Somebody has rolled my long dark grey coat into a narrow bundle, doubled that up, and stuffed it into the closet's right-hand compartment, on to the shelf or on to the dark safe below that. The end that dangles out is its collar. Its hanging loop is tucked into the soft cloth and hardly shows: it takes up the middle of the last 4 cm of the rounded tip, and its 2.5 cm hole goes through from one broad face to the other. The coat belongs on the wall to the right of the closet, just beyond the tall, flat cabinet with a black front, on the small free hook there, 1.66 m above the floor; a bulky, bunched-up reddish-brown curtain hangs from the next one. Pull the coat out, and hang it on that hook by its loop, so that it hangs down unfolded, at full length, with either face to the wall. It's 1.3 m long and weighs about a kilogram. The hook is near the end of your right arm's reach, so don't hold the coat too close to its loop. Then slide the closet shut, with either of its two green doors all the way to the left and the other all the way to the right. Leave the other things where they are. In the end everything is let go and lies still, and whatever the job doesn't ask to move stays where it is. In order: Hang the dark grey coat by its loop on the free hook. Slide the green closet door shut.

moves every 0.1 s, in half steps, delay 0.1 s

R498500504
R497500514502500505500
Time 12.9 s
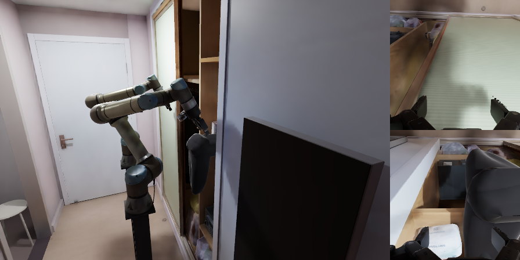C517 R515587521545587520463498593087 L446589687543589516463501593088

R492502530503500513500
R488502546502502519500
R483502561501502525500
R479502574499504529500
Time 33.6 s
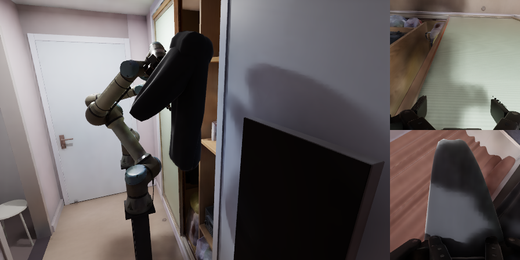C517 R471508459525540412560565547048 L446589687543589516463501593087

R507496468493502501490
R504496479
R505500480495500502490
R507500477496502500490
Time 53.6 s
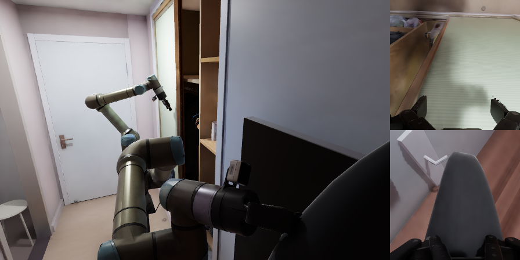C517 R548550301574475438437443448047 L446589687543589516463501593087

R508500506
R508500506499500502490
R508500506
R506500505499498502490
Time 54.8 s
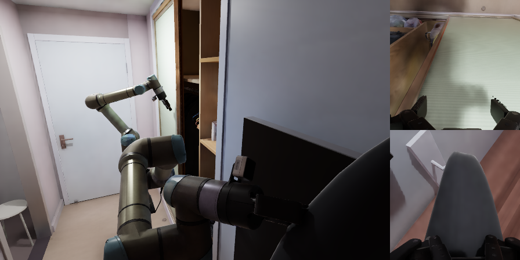C517 R552549304576475440439441447047 L446589687543589516463501593087

R504502504499498502490
R503502504
R503502504
R502500501
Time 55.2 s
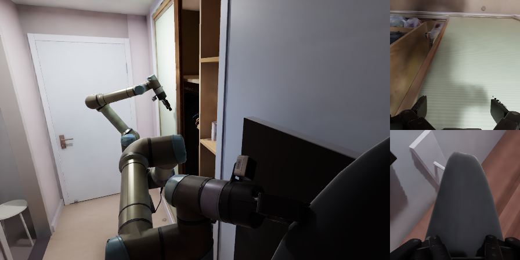C517 R553549305577476440440440447047 L446589687543589516463501593087

hold
hold
hold
hold
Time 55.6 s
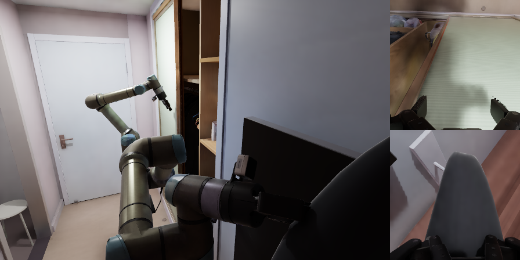C517 R553549305577476440440440447047 L446589687543589516463501593087

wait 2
R502502501
R503504504
R503504504
R504502506
R504500504
R504502506
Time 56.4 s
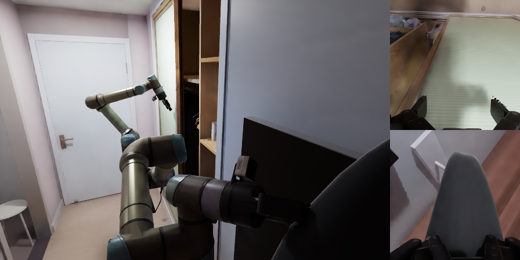C517 R553550306576476440440440447047 L446589687543589516463501593087

R504502506
R504502506
R506502505
R506502505
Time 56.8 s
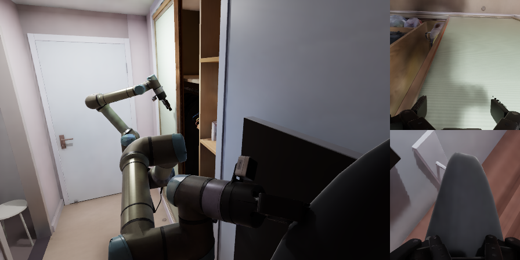C517 R553550306576476440440440447047 L446589687543589516463501593087

R506502505
R508504506
R508502506
R508504506
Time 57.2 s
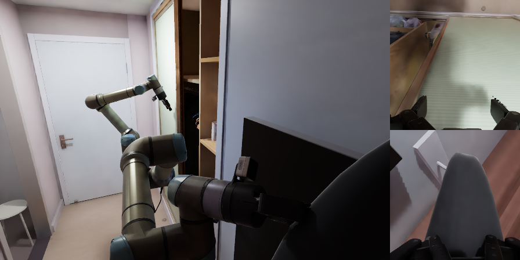C517 R554550307576476440439440447047 L446589687543589516463501593087

R500500500
hold
hold
hold
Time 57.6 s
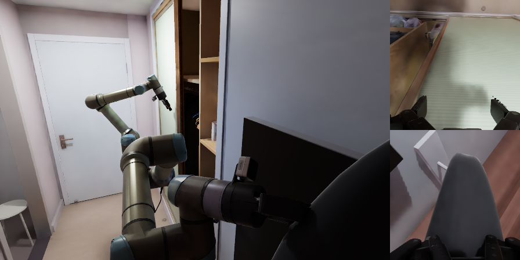C517 R554550307576476440440440447047 L446589687543589516463501593087

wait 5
R492496494495500506490
R484488487487500512490
R475480483483500516490
R473478482483500516490
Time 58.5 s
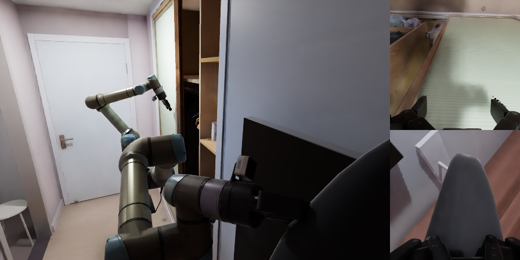C517 R552549306578476442443435450047 L446589687543589516463501593087

R474480480483500516490
R479480480482500518490
R487488487488500510490
R493494492496500504490
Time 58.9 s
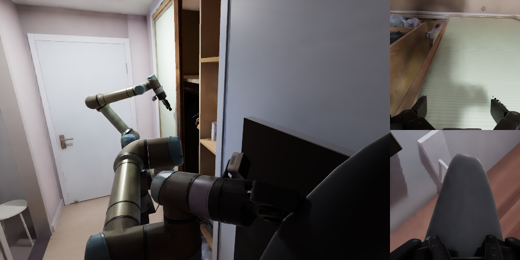C517 R548545303580479445450425457047 L446589687543589516463501593087

R499500497
hold
hold
hold
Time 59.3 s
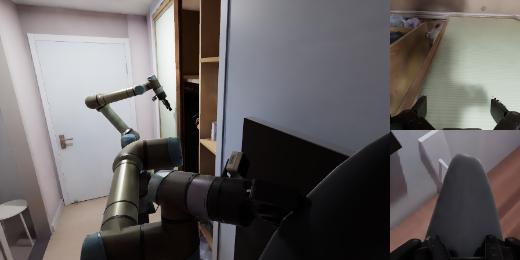C517 R548545302581479445451424457047 L446589687543589516463501593087

hold
hold
hold
hold
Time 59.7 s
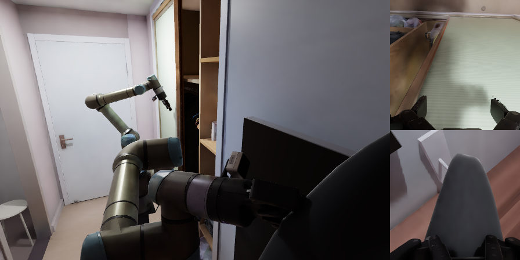C517 R548545302581479445451424458047 L446589687543589516463501593087

hold
hold
hold
hold
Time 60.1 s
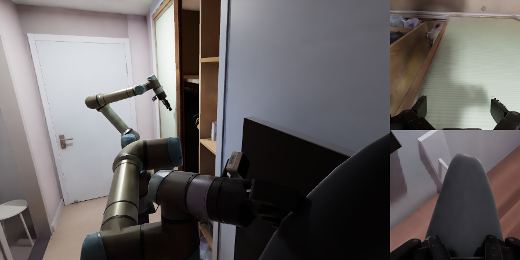C517 R548545302581479445451424458048 L446589687543589516463501593087

hold
hold
hold
hold
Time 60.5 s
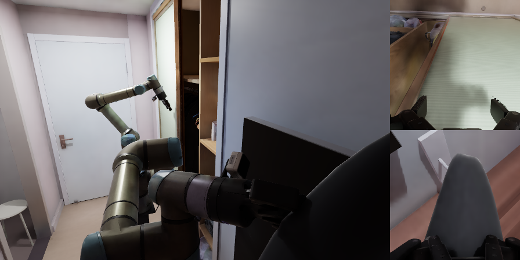C517 R548545302581479445451424458048 L446589687543589516463501593087

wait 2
R499500502
R501502503
R501504503
R503502504
R503502504
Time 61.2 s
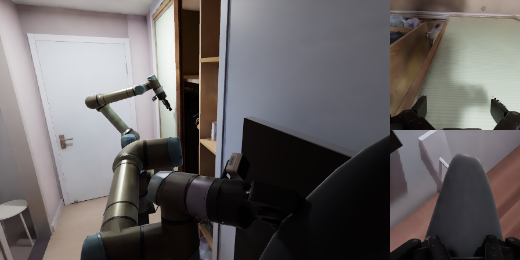C517 R548546302581479445451424458048 L446589687543589516463501593087

R504502504
R504502504
R504502504
R504502504
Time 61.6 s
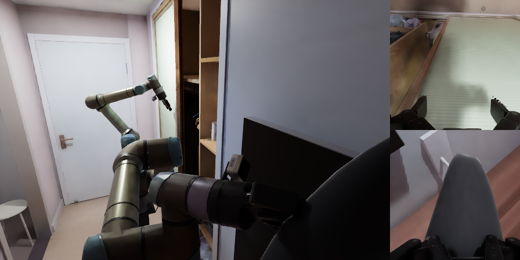C517 R548547302581479445451424458048 L446589687543589516463501593087

R504502504
R504502504
R505502503
R505502503
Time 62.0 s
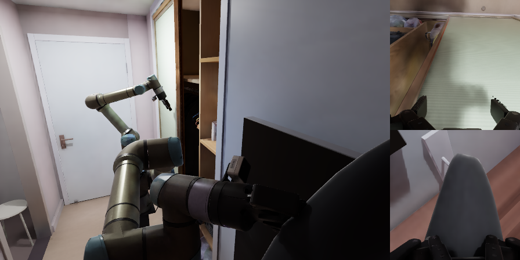C517 R549548302581479445451424458048 L446589687543589516463501593087

R505502503
R504504502
R504506502
R505508503
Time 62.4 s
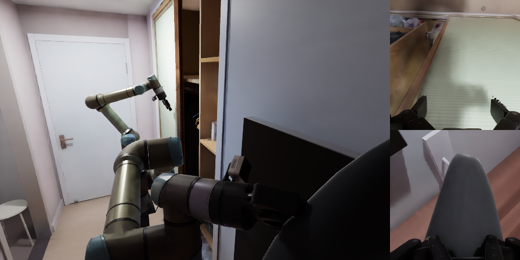C517 R549548303581479445451424458048 L446589687543589516463501593087

R504508502
R504506502
R504506500
R504506500
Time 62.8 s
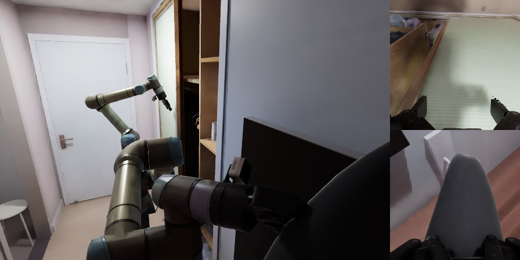C517 R549548303581479445451424458048 L446589687543589516463501593087

R506508501
R505508503
R506510501
R504510500
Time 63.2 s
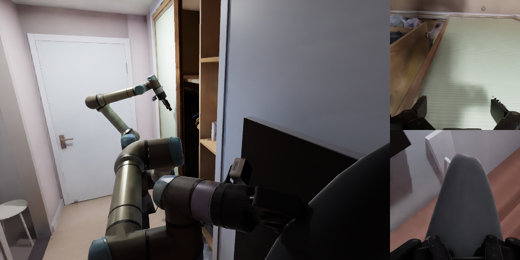C517 R550549303581479445451424458048 L446589687543589516463501593087

R504508500
R504506500
R506508501
R506510501
R504510500
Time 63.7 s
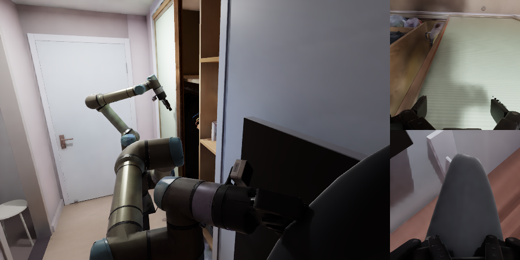C517 R551550303581479445451424458048 L446589687543589516463501593087

R504510500
R504510500
R506512501
R504512500
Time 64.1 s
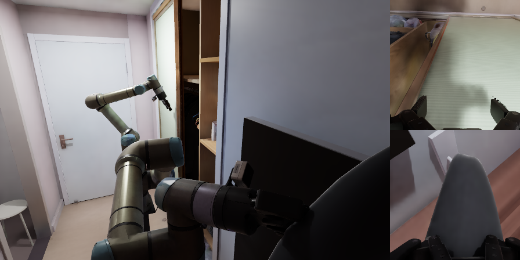C517 R551550304581478445451424458048 L446589687543589516463501593087

R504512500
R503508499
R504508500
R506510501501500498490
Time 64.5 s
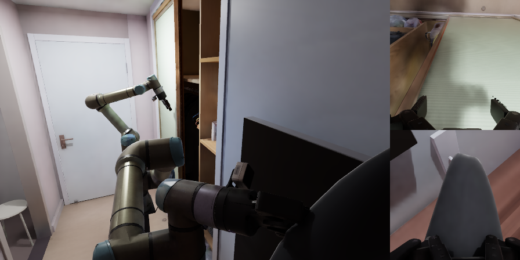C517 R551551304581478445451424458048 L446589687543589516463501593087

R506510501
R506510501504500497490
R506508501
R506510501504500497490
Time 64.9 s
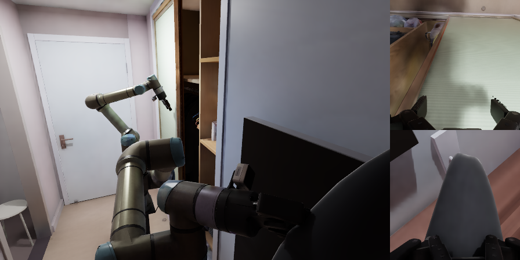C517 R552552304580478445450425457048 L446589687543589516463501593087

R506506501
R505506503502500496490
R506508501
R505508503502500496490
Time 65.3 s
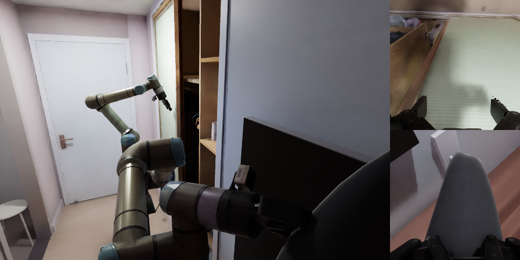C517 R553553304580477444449426457048 L446589687543589516463501593087

R506508501
R506508501502500496490
R506508501
R505508503502500496490
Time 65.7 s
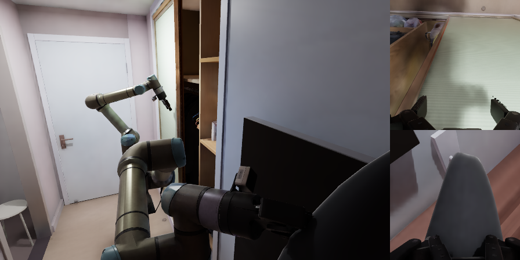C517 R553553304579476444447427456048 L446589687543589516463501593087

R505508503502500496490
R506508501
R506508501502500496490
R506508501
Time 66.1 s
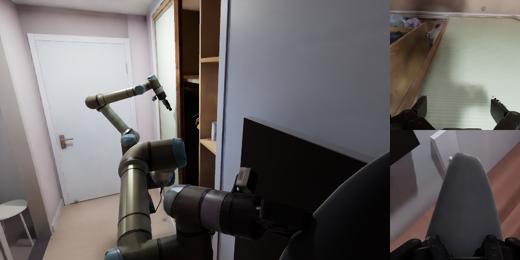C517 R554554305579475444446428456048 L446589687543589516463501593087

R505506503502500496490
R508510502
R508510502504500497490
R506510501
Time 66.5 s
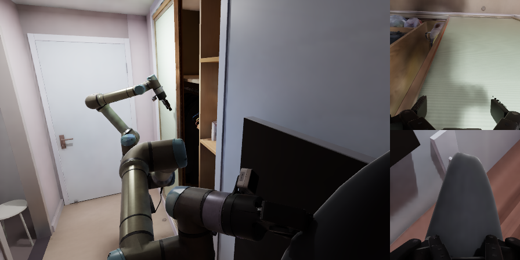C517 R554555305578474443445430456048 L446589687543589516463501593087

R506508501502500496490
R505506503
R506506501502500496490
R505506503
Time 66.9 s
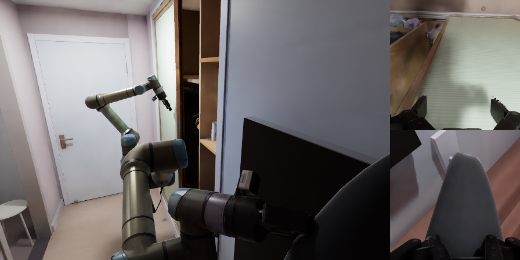C517 R555555306578473443443431455048 L446589687543589516463501593087

R505506503502500496490
R505508503502500496490
R506508501
R506508501504500497490
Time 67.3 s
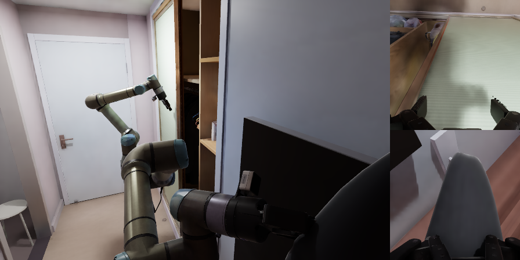C517 R556556306577472443442432455048 L446589687543589516463501593087

R506508501
R506508501502500496490
R506506501
R505506503502500496490
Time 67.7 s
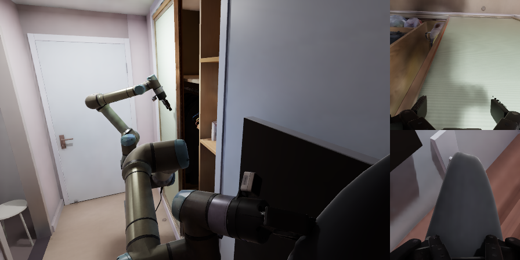C517 R556557306577472442441434454048 L446589687543589516463501593087

R505506503
R505508503504500497490
R506506501502500496490
R506506501
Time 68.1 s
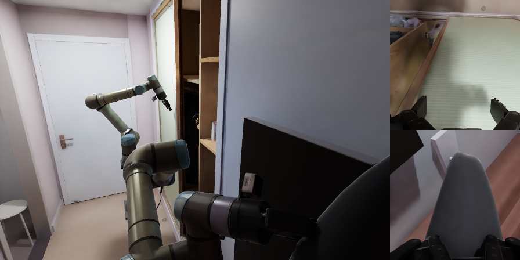C517 R557557307576471442440435453047 L446589687543589516463501593087

R506506501502500496490
R505506503
R505508503502500496490
R506508501
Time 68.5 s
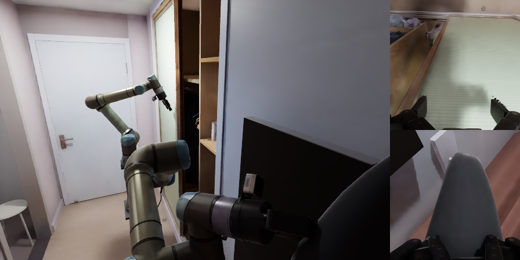C517 R558558307575470442438437453047 L446589687543589516463501593087

R506508501502500496490
R506508501
R506508501504500497490
R506508501504500497490
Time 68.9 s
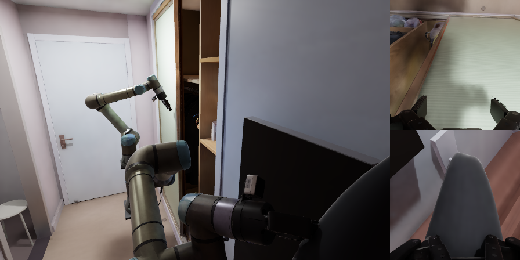C517 R558558307575469441437438453047 L446589687543589516463501593087

R506508501
R506508501502500496490
R506510501
R506510501502500496490
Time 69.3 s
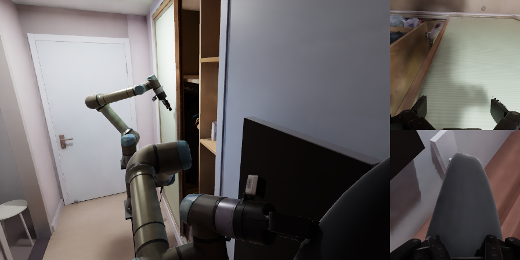C517 R559559308574468441436440452047 L446589687543589516463501593087

R506508501
R506508501502500496490
R506508501
R506508501504500497490
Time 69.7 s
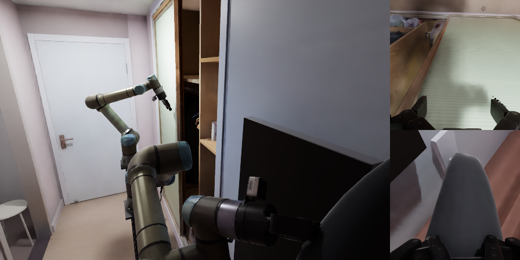C517 R560559308574467441435441452047 L446589687543589516463501593087

R506506501504500497490
R506508501
R505506503502500496490
R505508503
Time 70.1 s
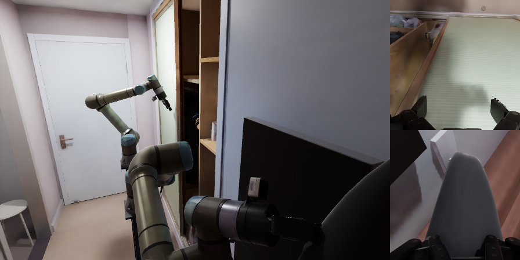C517 R561560308573467440434443451047 L446589687543589516463501593087

R508508502502500496490
R506508501
R506508501502500496490
R506508501502500496490
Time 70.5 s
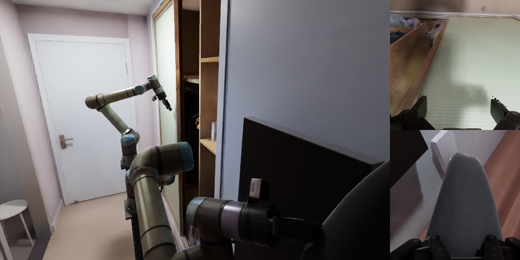C517 R561560309572466440433444451047 L446589687543589516463501593087

R508508502
R506508501504500497490
R504506500
R506508501504500497490
